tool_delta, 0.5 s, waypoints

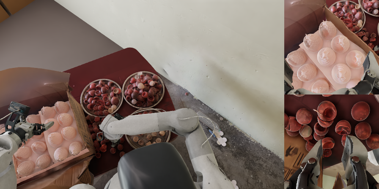R -181 1105 239, -18 98 -1, 85 15 -50, 35. L -448 827 278, 24 58 78, 95 2 -30, 126. Camera 1169, -1 91 42, 100 1 0

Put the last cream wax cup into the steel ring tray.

R495453505506487433499
